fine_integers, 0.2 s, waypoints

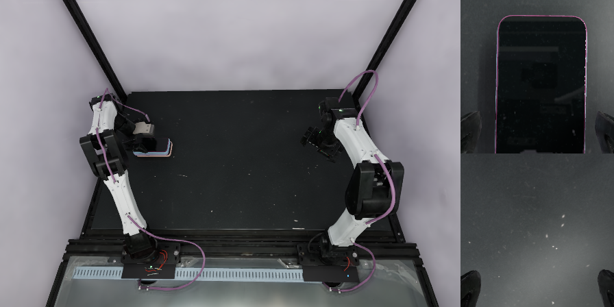R 346 -296 125, 16 1 -99, -57 -81 -10, 93. L 432 384 65, 0 -43 -90, -100 1 0, 85. Camera -156 -1 940, 52 3 -86, 1 -100 -3
34618,-29580,12484,-29302,9386,-2390,9335,43208,38420,6513,19682,-19793,4462,8549

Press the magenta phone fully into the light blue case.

34617,-29572,12487,-29302,9377,-2403,9317,43150,38423,8465,19705,-19804,4393,8630
